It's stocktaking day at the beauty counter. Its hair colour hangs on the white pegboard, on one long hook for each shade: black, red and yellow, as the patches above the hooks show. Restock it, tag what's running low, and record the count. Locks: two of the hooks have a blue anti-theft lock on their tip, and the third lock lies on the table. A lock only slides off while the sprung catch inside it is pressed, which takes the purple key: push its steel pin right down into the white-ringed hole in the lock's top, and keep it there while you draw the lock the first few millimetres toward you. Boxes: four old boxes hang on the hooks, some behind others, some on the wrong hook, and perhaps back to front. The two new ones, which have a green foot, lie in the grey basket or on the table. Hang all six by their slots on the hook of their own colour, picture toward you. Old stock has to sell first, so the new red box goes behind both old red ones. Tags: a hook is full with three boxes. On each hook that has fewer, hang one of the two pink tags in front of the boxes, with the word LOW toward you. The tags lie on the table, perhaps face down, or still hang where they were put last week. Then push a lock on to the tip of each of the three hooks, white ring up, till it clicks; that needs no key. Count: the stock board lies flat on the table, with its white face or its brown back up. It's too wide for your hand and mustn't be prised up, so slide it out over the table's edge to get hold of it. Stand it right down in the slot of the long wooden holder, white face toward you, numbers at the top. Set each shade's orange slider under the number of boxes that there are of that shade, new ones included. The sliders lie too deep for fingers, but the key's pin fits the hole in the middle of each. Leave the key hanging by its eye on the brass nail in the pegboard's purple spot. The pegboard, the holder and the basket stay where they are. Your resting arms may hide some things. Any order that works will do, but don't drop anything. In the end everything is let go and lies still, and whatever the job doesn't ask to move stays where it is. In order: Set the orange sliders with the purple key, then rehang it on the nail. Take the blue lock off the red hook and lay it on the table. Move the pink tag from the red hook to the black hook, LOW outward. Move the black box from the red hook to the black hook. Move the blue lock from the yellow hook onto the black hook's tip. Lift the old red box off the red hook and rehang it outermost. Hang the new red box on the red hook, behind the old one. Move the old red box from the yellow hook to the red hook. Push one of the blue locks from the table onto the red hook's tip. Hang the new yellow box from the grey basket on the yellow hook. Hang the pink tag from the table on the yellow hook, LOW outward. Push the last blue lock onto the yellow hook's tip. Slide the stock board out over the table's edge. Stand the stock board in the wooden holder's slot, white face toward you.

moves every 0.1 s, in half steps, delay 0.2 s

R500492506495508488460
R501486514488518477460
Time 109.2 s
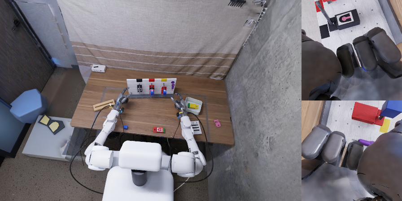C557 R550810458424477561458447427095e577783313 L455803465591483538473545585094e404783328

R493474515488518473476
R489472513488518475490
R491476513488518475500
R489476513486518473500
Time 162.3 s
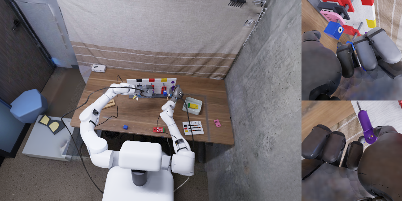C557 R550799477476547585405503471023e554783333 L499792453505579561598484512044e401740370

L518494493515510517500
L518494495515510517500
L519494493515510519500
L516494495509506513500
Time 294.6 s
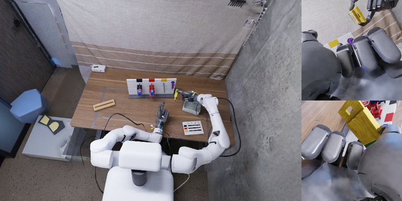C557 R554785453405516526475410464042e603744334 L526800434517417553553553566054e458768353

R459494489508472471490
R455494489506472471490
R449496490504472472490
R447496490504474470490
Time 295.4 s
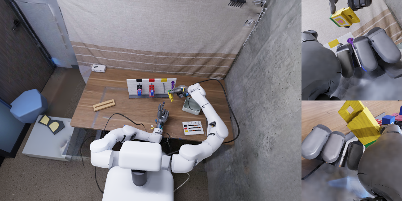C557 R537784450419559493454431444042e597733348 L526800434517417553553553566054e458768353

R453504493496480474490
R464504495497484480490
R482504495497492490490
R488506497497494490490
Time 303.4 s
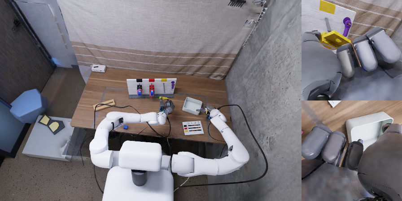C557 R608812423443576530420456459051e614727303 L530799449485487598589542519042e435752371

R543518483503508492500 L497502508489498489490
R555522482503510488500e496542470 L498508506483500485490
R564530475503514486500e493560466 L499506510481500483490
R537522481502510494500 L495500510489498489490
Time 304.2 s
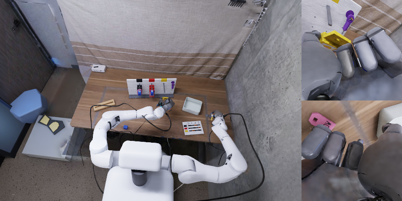C557 R629821416462583542409474468051e612737294 L531802450486511598595529511042e430752372

R541518485501506490500 L493504511489498489490
R555524482503508484500 L495508510485498487490
R564536471503510482500e487538483 L495508512481500485490
R538530477501506490500e489536485 L495504510487500489490
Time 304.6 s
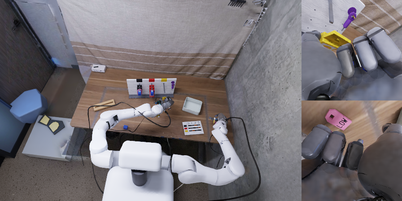C557 R640825413473585545405483474051e611743291 L531803451487522597597521508042e427751372

R539528481501504490500 L493502513489498489490
R549520484503504484500 L499508508485498487490
R549526478503506486500 L495506510487498489490
R537526481501504490500 L495502510489498491490
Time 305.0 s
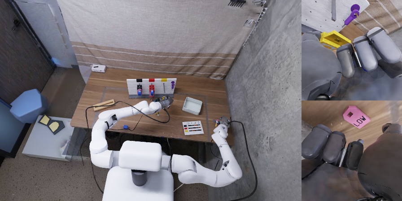C557 R651831408485587548403495477051e609748288 L531804452491534593599513505042e425751372

R525516490502502494500 L495502508493500492490
R512506497 L497506512487500487490
L497512514476500480490
L492506525483498487490
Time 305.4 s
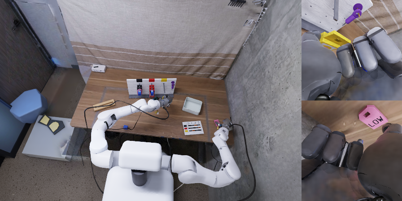C557 R655834406488587548402499478051e609750288 L531805452494542591600507503042e424751372

L488500531496496496490
Re496510496 L496498522
Re496510496 L501496518500500498490
L500496520
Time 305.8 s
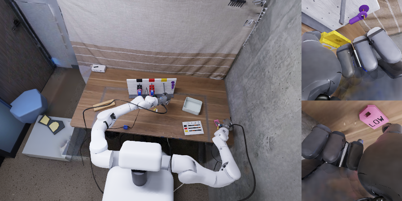C557 R655834406489587549402499478051e608750288 L530807456496549587600501504042e424750372

L500496522500500498490
L499494518
L499494510
L500494506
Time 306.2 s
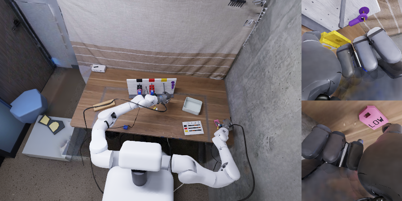C557 R655834406488587549402499479051e608751288 L530807459497550587600501504042e425750373

L500496504
L500496504
L500496504
L500496504
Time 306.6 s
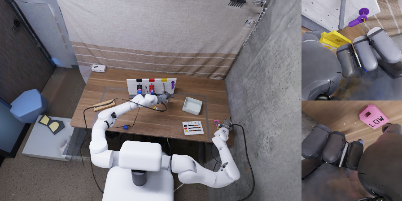C557 R655834406489587549402499479051e608751288 L530807459496550587600500504042e425750373

hold
hold
hold
hold
L500500504
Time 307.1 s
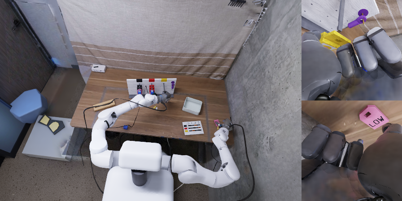C557 R655834406489587549402499479051e608751288 L530806460496550587600500504042e426749373

L499500508
L499498510
L499498512
L501498512
L499500512
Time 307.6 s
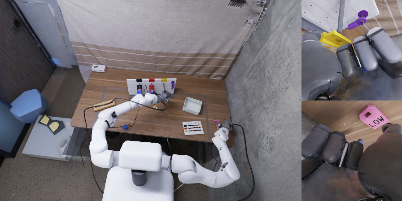C557 R655834406489587549402499479051e608751288 L530806462497550587600500504042e427749373

L499500514
L499502516
L498502522
L498500530
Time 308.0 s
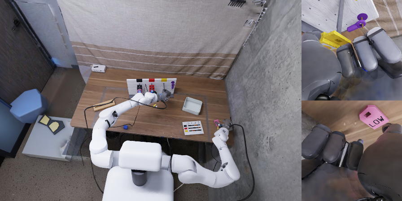C557 R655834406489587549402499479051e608751288 L530806464497550587600500504042e428748374

L497500538
L497500538
L497500534
L498500528
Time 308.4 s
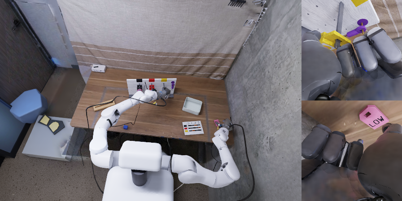C557 R655834406489587549402499479051e608751288 L530806471497550587600500504042e433745375

L500500522
L499500518
L499500516
L499502516
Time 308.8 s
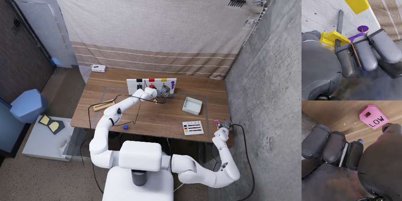C557 R655834406489587549402499479051e608751288 L530806476497550587600500504042e437743376

L499502516
L497502514
L499500508
hold
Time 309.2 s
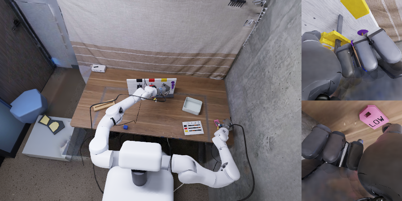C557 R655834406489587549402499479051e608751288 L529806479497550587600500504042e439742376

hold
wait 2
R498520504
R497538508
R494546506
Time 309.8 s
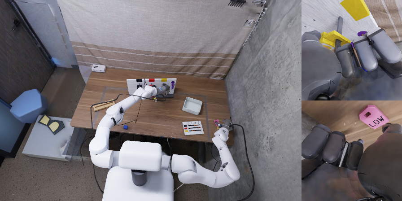C557 R655834407489586549402500479051e608752288 L529806479496549587600500504042e440742376

R496530502
R498520504
R500520506
R498522504
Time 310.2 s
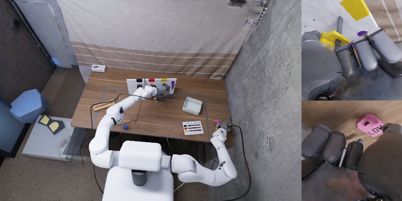C557 R654841408489587549402499479051e606756291 L529806479496549587600500504042e440742376

R498520502
R498512502
R498510502
R500512502
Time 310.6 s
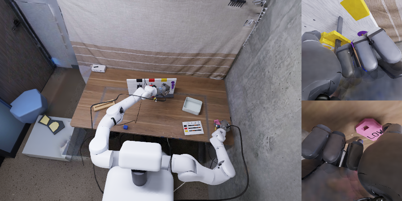C557 R654844409488587549402499479051e605758292 L529806479496549587600500504042e440742376

R500514502
R500512500
R500508500
R500506500
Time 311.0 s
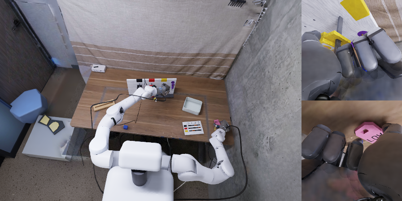C557 R654846409489587549402499479051e605759293 L529806479496549587600500504042e440742376

R498506498
R498506498
R498506496
R498506496
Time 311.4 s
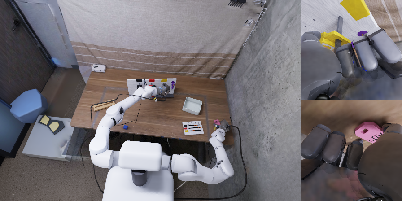C557 R654846410489586549402500479051e604759294 L529806479496549587600500504042e440742376

R498506496
R498504496
R498504496
R498504498
R498504498
R498504498
R498504498
R498504498
R498504498
R500504498
R500504498
hold
L500500500500500500516
L500500500500500500516
L500500500500500500513
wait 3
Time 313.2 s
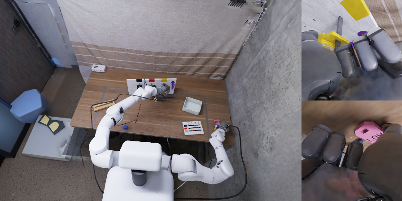C557 R654846410489586549402500479051e604759294 L529806479496549587600500504051e439742376

hold
R500502498 L501490482
R500500498 L501480464
R500500498498502500460 L501478456
R500500498498502500460 L499478456
R508500495500502498464 L482464469492492495500
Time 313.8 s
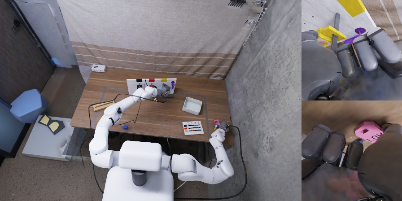C557 R653846410488586549402499478039e604759294 L530802472496549587600500504051e433743376

R508500495500502498464 L465448483485486491500
R508500495500502498464 L454434497485484489500
R508500495 L448436502483482489500
R508500495 L444440502483480489500
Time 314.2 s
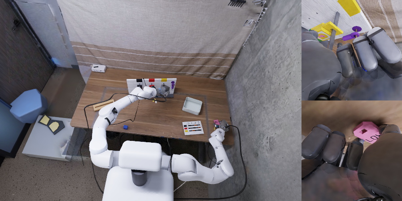C557 R653846410488586549402499479039e604759294 L525795468493557582599496511051e427742376

R508500495 L450448504487482491500
R508500495 L446452504485482489500
R508500495 L440458501481482489500
R508500495 L440462506485482491500
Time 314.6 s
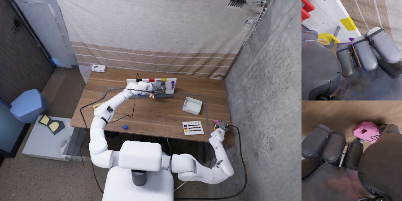C557 R653846410488586549402499479039e604759293 L516784467487568572597492525051e420740376

R506480498 L440464506485482491500
R504462498500500498490 L436468501483482489500
R504452504 L436470505485482491500
R495446516505490488490 L434474503485482491500
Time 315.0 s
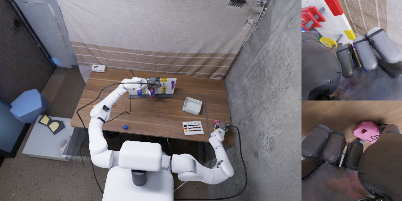C557 R652846408488587547402498479039e605758292 L504777467484577562592489537051e415739375

R482450521505484482490 L432476499483482489500
R477458520505486484490 L432480503485482491500
R472460522507484483490 L430484501483482491500
R466460525506480477490 L427486495481480489500
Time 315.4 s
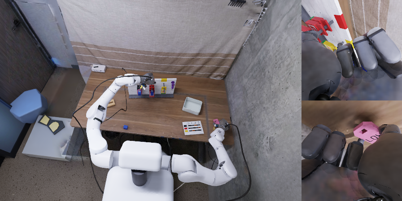C557 R648839410492588548405507471039e607754290 L491771467483586549585488551052e409738374

R466464523504480480490 L432488499485482491500
R464468523504480480490 L432490499485482491500
R462466523506478477490 L427492493481480489500
R464468523505480482490 L432494497483480491500
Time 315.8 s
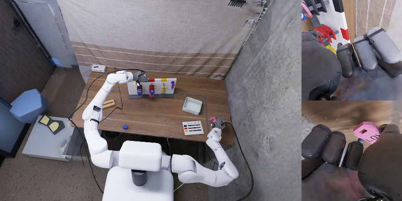C557 R642835412497588548410519460039e608752289 L480769465485591538579488560052e404738372

R462470523505480482490 L431498493483480491500
R458464527506478477490e500498498 L429500487481480489500
R463470521507482481490e498504496 L433500491485482493500
R463474519507482481490 L435502489483482491500
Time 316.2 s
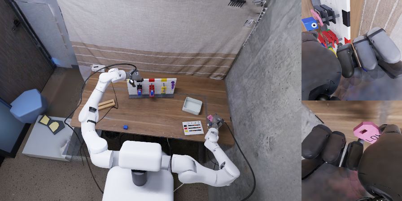C557 R633830416502586550422533447039e608751288 L466767463488597522568492573052e398738369

R458470523506478475490 L432504481479480488500
R466470523505482482490 L439506489483482493500
R464466525505480482490 L439510487483482493500
R456462529506474475490e500500502 L436508477479478488500
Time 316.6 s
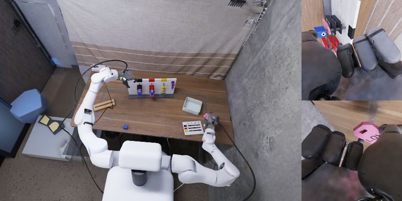C557 R625828418507585552434543438039e608751288 L455767460492599509559497581052e392738365

R464468527507482481490e496508496 L445510484485482493500
R464472523507482483490 L446512482483482493500
R454464528508476475490 L446512470477478488500
R442460532508470471490 L431516467475474486500e455492461
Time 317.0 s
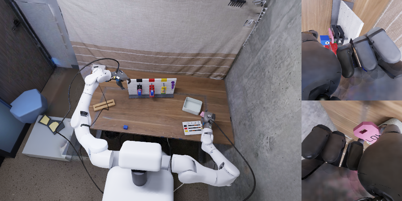C557 R618826420511584554448551431039e609750289 L447768456499600498550503587052e388739361

R440462531506470471490 L435518465475474486500e453488459
R442464530506470473490e498504506 L437524465473474490500
R440464531508470473490e496510504 L445526462473474490500
R448466530508472473490 L455522461473474488500
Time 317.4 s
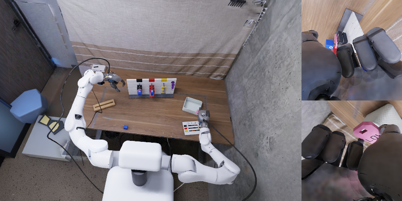C557 R604821425515579560479562424039e609750291 L434771449513597478532516593052e380738354

R448468530508472471490 L459520461475474488500
R446468530508472471490 L467520460475474488500e465482459
R446468530506472471490 L471520458473474488500e465476459
R446468530506470471490 L471524460473474490500
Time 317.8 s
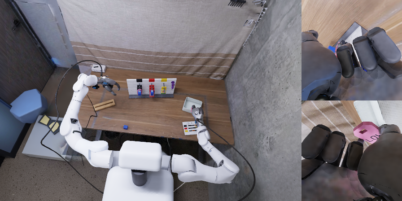C557 R593817430518573565507565425039e609751293 L428773442529589465518531594052e375738346

R446466530506470471490e497506512 L479524459473476488500
R446470530506472473490e495510510 L487522461473476486500
R450466532508472473490 L491522463473476488500
R450466532508472471490 L497526466475476488500
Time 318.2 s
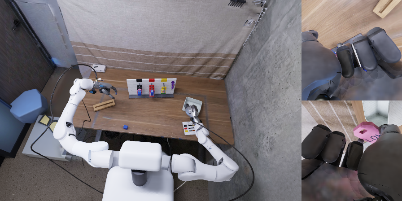C557 R582815433518569570532563429039e609751296 L425776435543579457507545589052e371735340

R446468530508472471490 L502530468475474488500
R444472530508472473490 L498522478483484493500
R444472530506470473490 L495512490494496498500
R446472530506470473490
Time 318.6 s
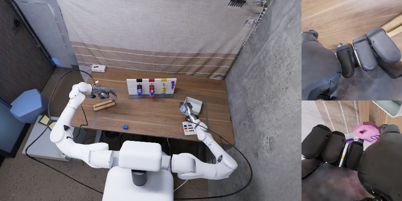C557 R570812438516563576560555442039e608752301 L425781430556568453498558581052e368735336

R448470532508472471490e492510531
R446472530508472471490e490512533
R446470530506472473490
R448468532506472473490
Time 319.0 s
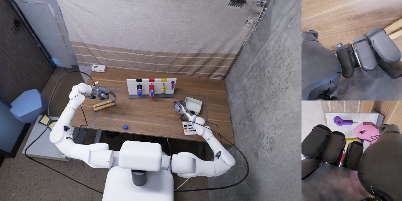C557 R558810442512558580580542458039e607754308 L425781430556568453497558581052e368735335

R446472530506470473490
R446476530506470473490
R448476530508472471490
R446476530508472471490
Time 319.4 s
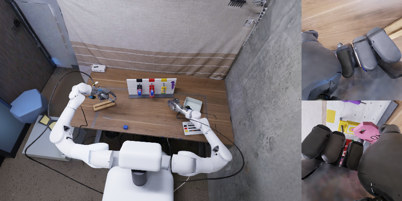C557 R548808446506555583593528475039e605755315 L425781430556568453498558581052e368735335

R446478528506472473490
R469480520503484486490
R477482520503488488490
R475488520505484482490
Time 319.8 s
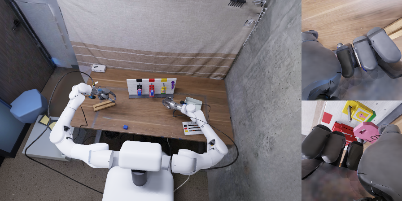C557 R537807450500552586599513492039e601755325 L425781430556568453498558581052e368735335

R469486518505484484490
R485486515503490492490 Le504510500
R499488518502496496490 Le504510500
R506490524
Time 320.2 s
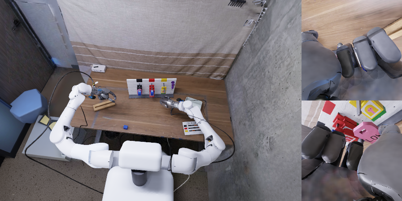C557 R531807453497551586600503502039e599755331 L425781429556568452498558581052e368736335

R504488524502498498490
R503488520
R505488520502498496490
R504488522
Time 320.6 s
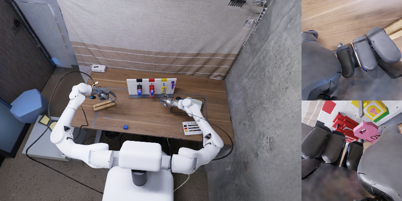C557 R531807456497551586600502503039e597755334 L425781429556568452498558581052e369736335

R503488520
R505488514
R509490507
R508490505
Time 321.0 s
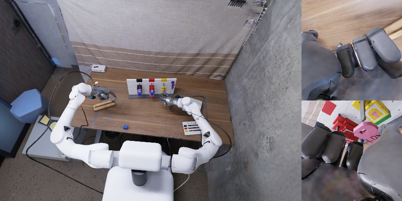C557 R530806458496551586600501503039e596755336 L425781430556568453498558581052e369736335

R508490505
R508490505
R508490505
R506490506
R506494504
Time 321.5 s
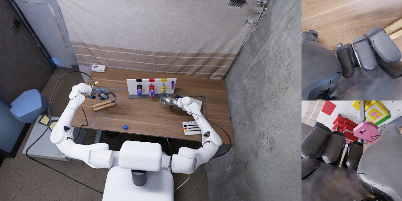C557 R530806458496550586600501504039e596755336 L425781430556568453498558581052e369736335

R504498502
hold
hold
hold
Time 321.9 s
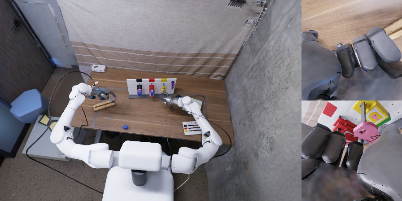C557 R531805459497550586600501503039e596754336 L425781430556568453498558581052e369736335

R500500504
R500500506
R498502506
R496502506
R495502510
R495500514
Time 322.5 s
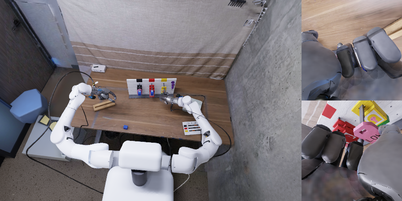C557 R532806460497550586600500503039e595754337 L425781430556568453498558581052e369736335

R494500521
R496500524
R498500526
R498500524
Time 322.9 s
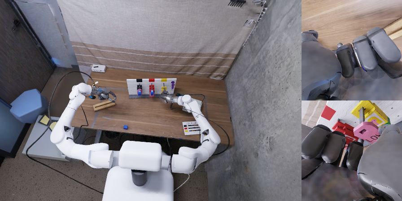C557 R531806464497550586600500504039e593754340 L425781430556568453498558581052e369736335

R498500520
R497500516
R499500516
R497500516
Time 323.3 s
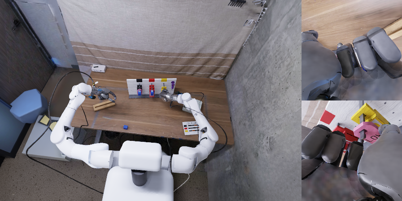C557 R531806468497550586600500503039e591754343 L425781430556568453498558581052e369736335

R497500516
R499500510
R498500504
hold
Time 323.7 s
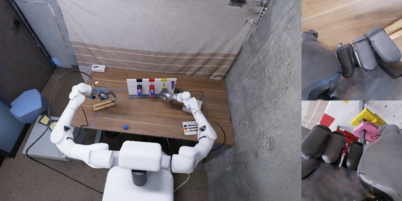C557 R531806470497550586600501503039e589753345 L425781430556568453498558581052e369736335

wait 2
R498500500500500500517
R498500500500500500517
R498500500500500500514
hold
